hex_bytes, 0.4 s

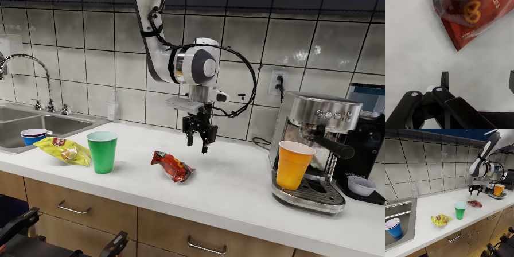R 39 250 616, 2 100 2, -70 0 71, 67. Camera 329, 3 28 96, 100 -10 0

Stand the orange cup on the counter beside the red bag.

7885A95D48506FE69789A
